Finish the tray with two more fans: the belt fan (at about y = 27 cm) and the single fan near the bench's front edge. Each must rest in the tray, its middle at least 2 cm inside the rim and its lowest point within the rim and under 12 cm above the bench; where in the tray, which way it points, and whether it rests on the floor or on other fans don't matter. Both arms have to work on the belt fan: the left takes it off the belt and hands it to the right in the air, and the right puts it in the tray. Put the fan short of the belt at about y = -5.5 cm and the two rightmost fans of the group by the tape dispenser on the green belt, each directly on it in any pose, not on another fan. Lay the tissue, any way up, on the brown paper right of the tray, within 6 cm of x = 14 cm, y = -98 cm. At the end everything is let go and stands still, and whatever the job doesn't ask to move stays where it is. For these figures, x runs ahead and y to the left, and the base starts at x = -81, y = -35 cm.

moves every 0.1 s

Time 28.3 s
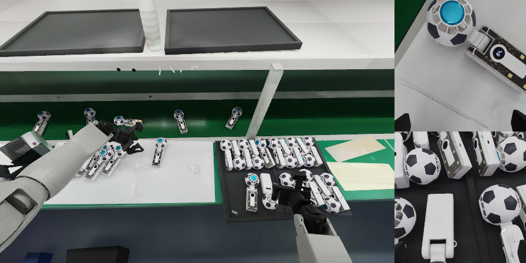C551 R595682324509564576599500488089e578648175 L430691380545586525550500413079e396608264 E500551

B515514500
B515514500
B515514500
B515514500
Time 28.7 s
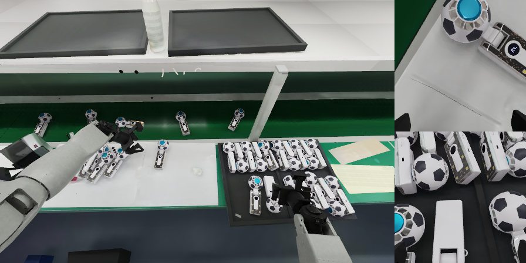C551 R586678321510564576599500488089e568644172 L422686378545586525549500413079e387604262 E500551

B515514500
B514514500
B514514500
B514514500
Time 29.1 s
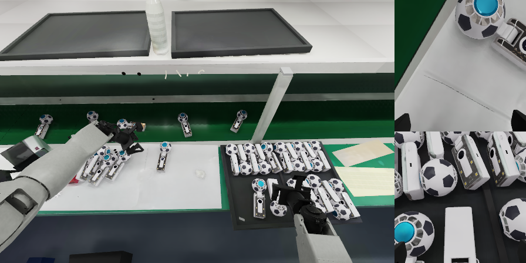C551 R592680323509564576599500488089e575646174 L427689380545586525549500413079e393606264 E500551

B515514500
B515514500
B515514500
B515514500
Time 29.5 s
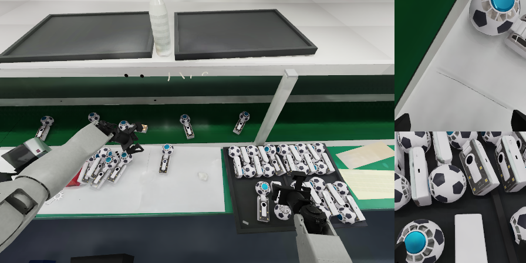C552 R593681318508564577599500489089e577647168 L427689372544586526550500414079e394606256 E500551

B514513500
B514513500
B514513500
B515514500
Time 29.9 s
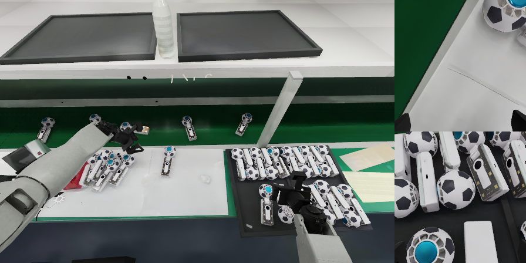C551 R587683325509564576599500488089e569649176 L422691382545586525549500413079e387609266 E500551

B515514500
B515514500
B515514500
B515514500
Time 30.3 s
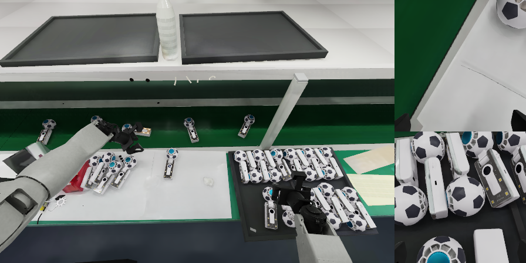C551 R591684321510564576599500487089e573650171 L426693378545586525549500413079e391610262 E500551

B514514500
B514514500
B514514500
B515514500
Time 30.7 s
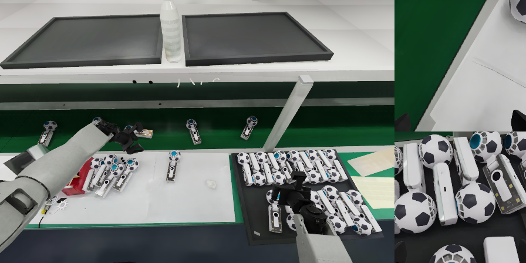C551 R589680324509564576599500488089e572646175 L424688381545586525549500413079e390605265 E500551

B515514500
B515514500
B515514500
B515514500
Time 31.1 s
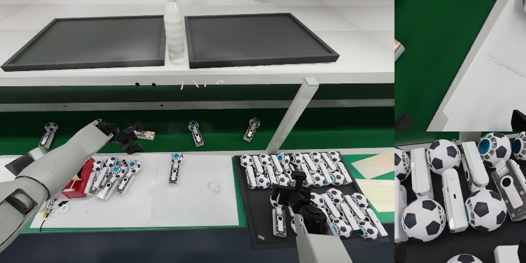C551 R588679324510564576599500487089e570645174 L424687381545586525549500413079e389605265 E500551

B514514500
B514514500
B514514500
B515514500
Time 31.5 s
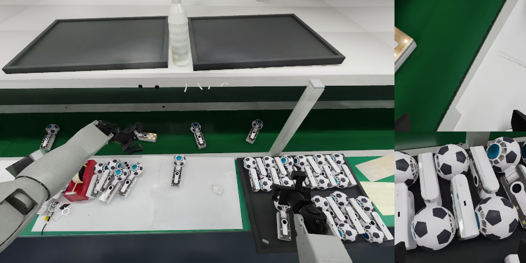C551 R591680327509564577599500489089e575646177 L426688382545586526550500413079e392605266 E500551

B515514500
B515514500
B515514500
B515514500
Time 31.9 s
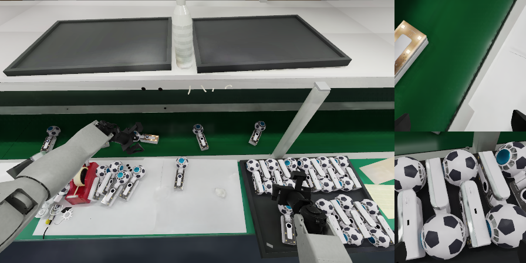C551 R592682324510564576599500488089e574648174 L428690381545586525549500413079e393608265 E500551

B514514500
B514514500
B514514499
B515514500
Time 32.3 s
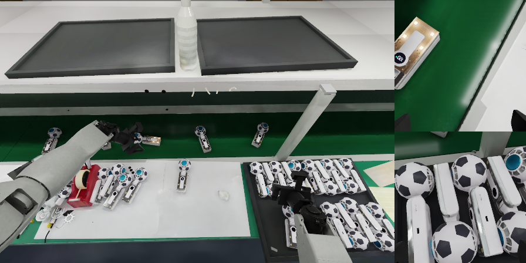C552 R593681324509564576599500488089e576647174 L428690380545586525550500413079e394607264 E500551

B515514500
B515513500
B515513500
B514514500
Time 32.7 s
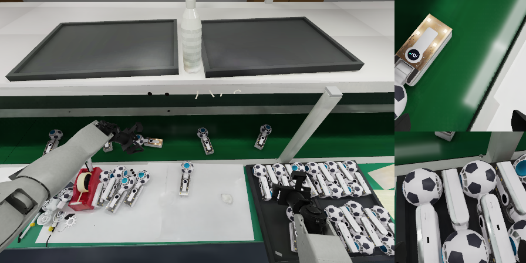C552 R589681322510564576599500488089e571647173 L424689379545586525549500413079e389607263 E500551

B514514500
B514514500
B515514500
B515514500
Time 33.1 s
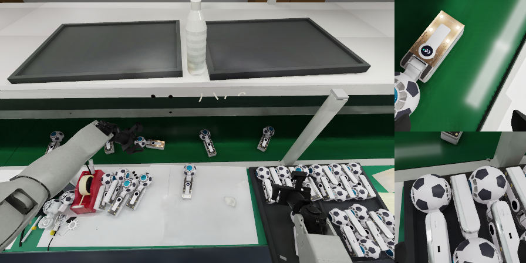C551 R590680321510564576599500487089e571646172 L426688380545586525548500412079e390606265 E500551

B515514500
B515514500
B514514500
B514514500
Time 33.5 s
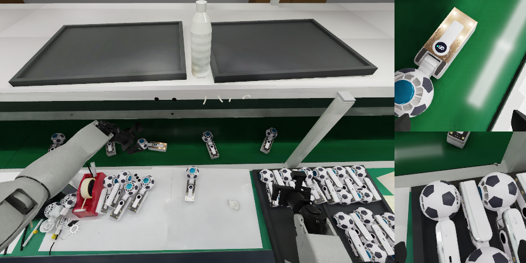C552 R587681322510564576599500487089e567647172 L423689380545586525548500412079e387607265 E500551

B514514500
B515514500
B515514500
B515514500
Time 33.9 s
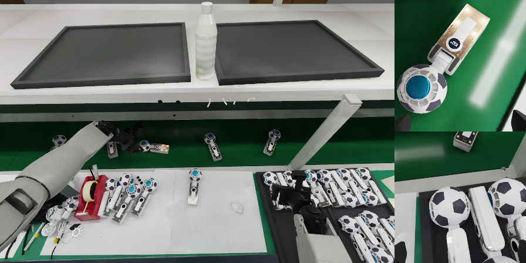C551 R591681323510564576599500487089e573647174 L427689382545586525548500412079e392607266 E500551

B515514500
B515514500
B514514500
B514514500
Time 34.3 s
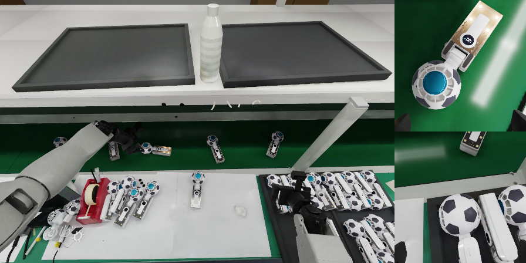C551 R591679324510564576599500487089e573645175 L426688381545586525549500413079e391605265 E500551

B514514500
B515513500
B515513500
B515513500
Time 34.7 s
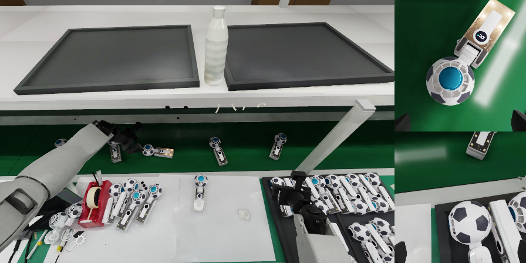C551 R588685325509564576599500489089e571651175 L423693380545586526550500413079e389610264 E500551

B515514500
B511511500
B507507500
B504504500
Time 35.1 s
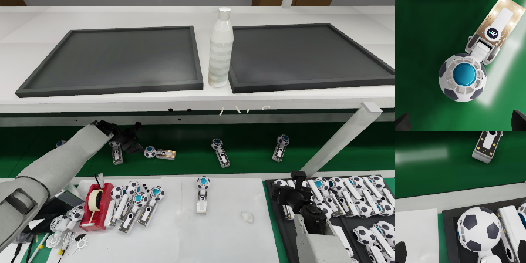C551 R590682322509564576599500488089e573648173 L426690379545586525549500413079e391608263 E500551

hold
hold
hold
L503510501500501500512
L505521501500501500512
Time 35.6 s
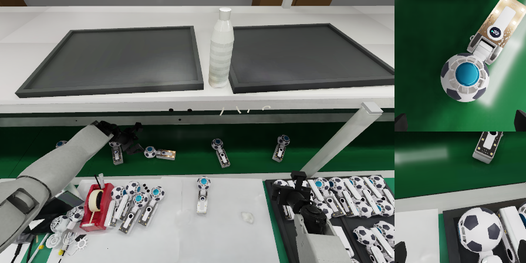C551 R590682322509564576599500488089e573648173 L426692379545586525549500413086e393608264 E500551

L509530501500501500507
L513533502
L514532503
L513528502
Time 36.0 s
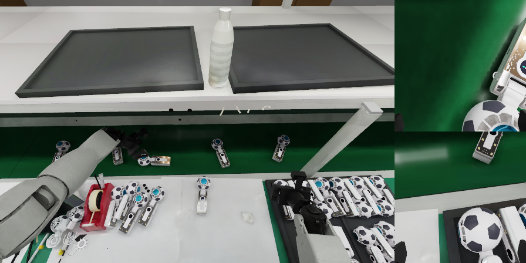C551 R590682322509564576599500488089e573648173 L429704381545586525548500412089e400613267 E500551

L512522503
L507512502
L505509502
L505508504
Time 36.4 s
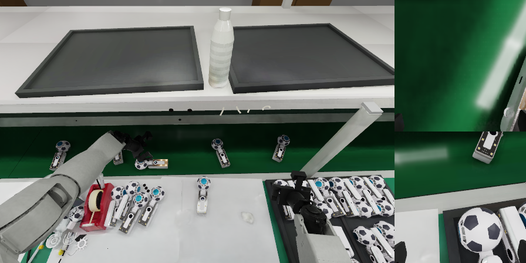C551 R590682322509564576599500488089e573648173 L432709381545586525548500412089e405615270 E500551

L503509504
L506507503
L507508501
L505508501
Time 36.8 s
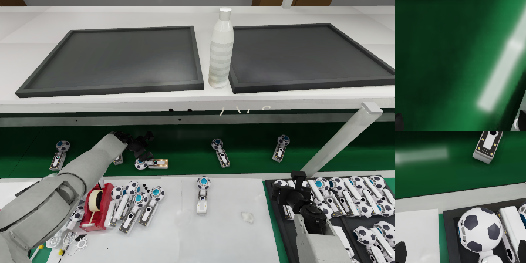C551 R590682322509564576599500488089e573648173 L434712383546585525548500412089e409616272 E500551

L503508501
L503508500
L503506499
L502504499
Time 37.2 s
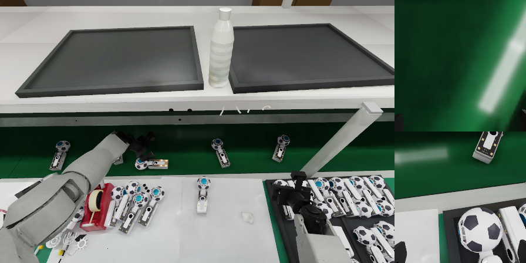C551 R590682322509564576599500488089e573648173 L435713384546585526548501412089e411617273 E500551

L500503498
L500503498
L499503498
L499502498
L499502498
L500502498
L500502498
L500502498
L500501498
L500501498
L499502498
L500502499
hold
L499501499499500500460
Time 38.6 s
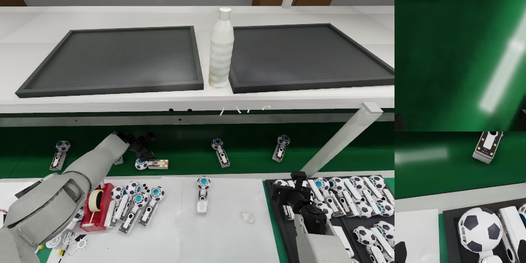C551 R590682322509564576599500488089e573648173 L435714383546585525548500412082e411617273 E500551

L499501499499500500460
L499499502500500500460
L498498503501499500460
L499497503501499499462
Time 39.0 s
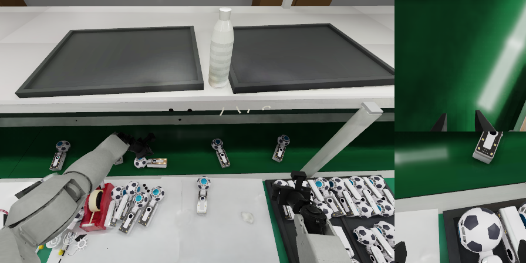C551 R590682322509564576599500488089e573648173 L435715383545586524548500412012e412617273 E500551

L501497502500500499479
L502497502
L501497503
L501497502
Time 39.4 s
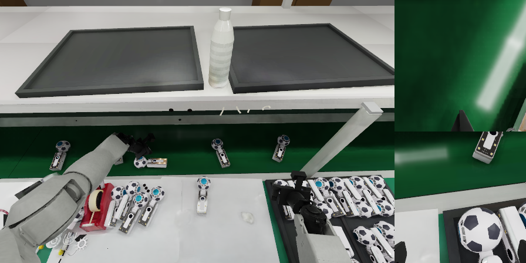C551 R590682322509564576599500488089e573648173 L434715382545586524548499412000e412617273 E500551

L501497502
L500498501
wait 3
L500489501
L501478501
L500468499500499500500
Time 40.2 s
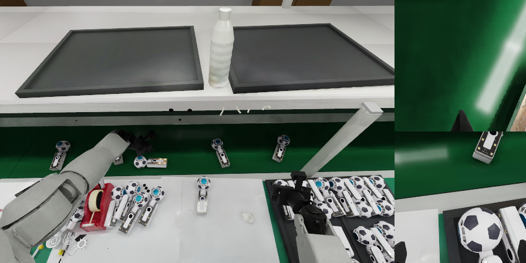C551 R590682322509564576599500488089e573648173 L437708383546585524547499412000e408616272 E500551

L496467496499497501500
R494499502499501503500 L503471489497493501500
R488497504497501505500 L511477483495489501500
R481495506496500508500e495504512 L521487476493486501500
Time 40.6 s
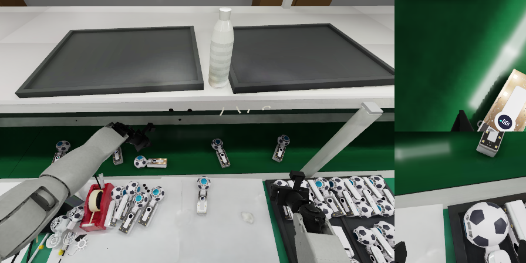C551 R588682322507567574599504487089e571648174 L439695381542587527559496419000e399613265 E500551

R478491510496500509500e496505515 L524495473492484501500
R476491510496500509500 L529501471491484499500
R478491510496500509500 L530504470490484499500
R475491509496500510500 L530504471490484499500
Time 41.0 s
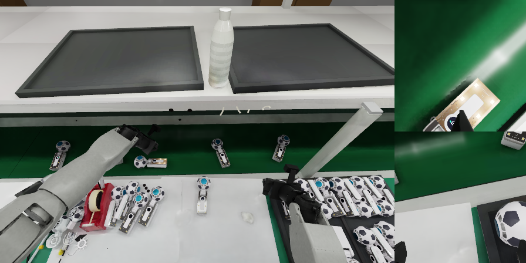C551 R579680325498572569598516487089e569650180 L448692373535590527577488438000e397618258 E500551

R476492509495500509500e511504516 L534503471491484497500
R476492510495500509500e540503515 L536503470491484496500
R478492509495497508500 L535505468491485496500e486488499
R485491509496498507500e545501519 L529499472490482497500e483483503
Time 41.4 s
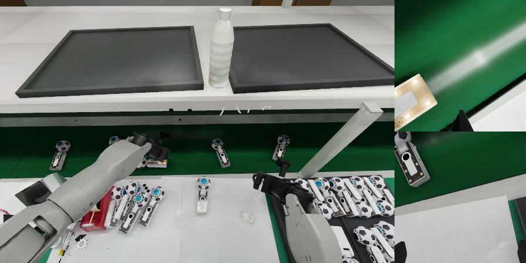C551 R568677328487576564595529485089e576651186 L462695362535591523586478455000e399622254 E500551

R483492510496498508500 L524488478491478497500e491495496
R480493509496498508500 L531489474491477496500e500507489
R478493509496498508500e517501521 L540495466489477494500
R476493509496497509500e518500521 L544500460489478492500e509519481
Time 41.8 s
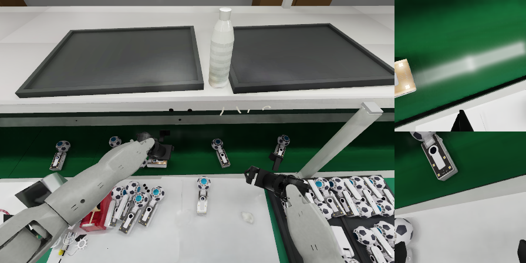C551 R558675330474577558590541486089e584652193 L469689359532591526594472481000e398622251 E500551

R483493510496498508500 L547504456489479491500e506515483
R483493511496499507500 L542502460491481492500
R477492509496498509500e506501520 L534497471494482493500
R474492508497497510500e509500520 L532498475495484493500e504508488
